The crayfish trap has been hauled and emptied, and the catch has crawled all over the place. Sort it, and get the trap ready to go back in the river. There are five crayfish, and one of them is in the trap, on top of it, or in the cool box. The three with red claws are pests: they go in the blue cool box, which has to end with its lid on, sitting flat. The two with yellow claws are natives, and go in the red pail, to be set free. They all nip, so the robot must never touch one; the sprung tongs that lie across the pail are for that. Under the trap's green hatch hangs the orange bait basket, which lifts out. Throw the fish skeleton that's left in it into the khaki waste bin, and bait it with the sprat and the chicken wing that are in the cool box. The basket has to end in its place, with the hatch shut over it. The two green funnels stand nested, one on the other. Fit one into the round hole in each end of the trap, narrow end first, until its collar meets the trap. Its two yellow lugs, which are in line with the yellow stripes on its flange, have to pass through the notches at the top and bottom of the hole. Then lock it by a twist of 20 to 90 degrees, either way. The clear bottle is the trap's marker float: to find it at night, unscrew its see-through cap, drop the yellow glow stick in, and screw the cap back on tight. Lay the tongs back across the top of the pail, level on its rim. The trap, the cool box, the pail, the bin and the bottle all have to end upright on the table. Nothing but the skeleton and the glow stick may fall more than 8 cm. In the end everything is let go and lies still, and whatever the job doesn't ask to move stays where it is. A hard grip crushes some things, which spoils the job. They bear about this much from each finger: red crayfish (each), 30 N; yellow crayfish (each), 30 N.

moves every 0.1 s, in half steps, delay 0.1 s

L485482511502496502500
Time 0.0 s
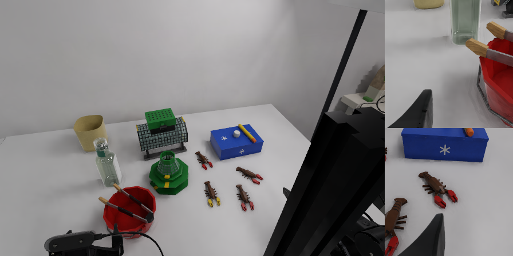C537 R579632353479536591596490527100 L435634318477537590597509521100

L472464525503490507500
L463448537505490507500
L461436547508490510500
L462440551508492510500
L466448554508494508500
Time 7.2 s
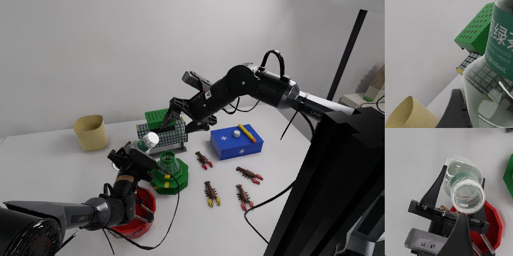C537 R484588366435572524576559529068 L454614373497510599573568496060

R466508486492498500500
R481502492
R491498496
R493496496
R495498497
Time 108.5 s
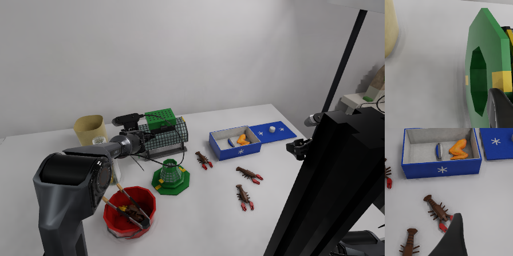C537 R576604367482561577597499523074 L442632408475558577595498532007

L492510498497498503514
L492508498498498502511
L492502500500498500505
L491486504
L491486504
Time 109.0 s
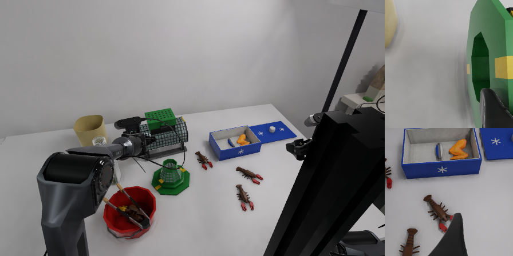C537 R576604367482561577597499523074 L442636407474560576595500532018

L491486504
L493488505
L497488503
L497488503
L495490503
L497490503
L498492502
L500494500
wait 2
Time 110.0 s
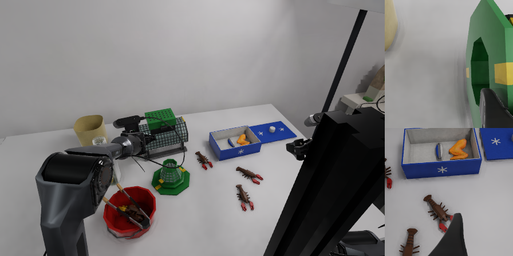C537 R576604367482561577597499523074 L442635407475559576595499532018

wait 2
L506488481
L512474464
L528466449496490499509
L545468442495482497509
L577486437486464489525
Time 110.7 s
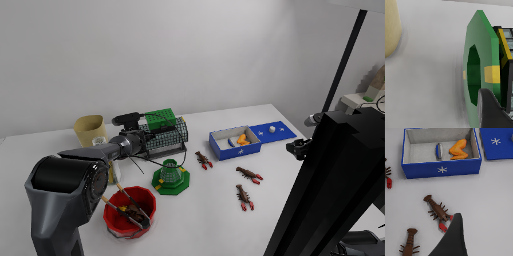C537 R576604367482561577597499523074 L444628403473558577594498534023

L600502436481452484521
L608514428475450482525
L606528417469456483515
L586534419470466489514
L569534427471474492508
